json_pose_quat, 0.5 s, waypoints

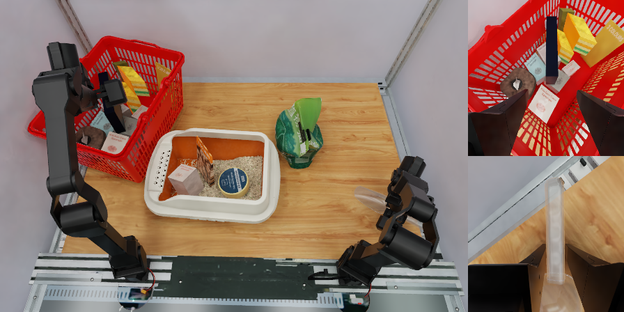R 181 -492 17, 0 -41 -91, -82 53 -24, 22. L 376 403 311, 54 20 -82, 34 -94 0, 58. Camera -158 2 945, 50 3 -86, 2 -100 -2
{"right": {"position": [0.181, -0.492, 0.017], "rotation": [0.097, 0.448, -0.869, 0.185], "gripper": 0.022}, "left": {"position": [0.376, 0.403, 0.311], "rotation": [0.053, -0.938, -0.165, -0.299], "gripper": 0.058}}

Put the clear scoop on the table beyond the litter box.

{"right": {"position": [0.182, -0.492, 0.018], "rotation": [0.096, 0.449, -0.869, 0.186], "gripper": 0.005}}
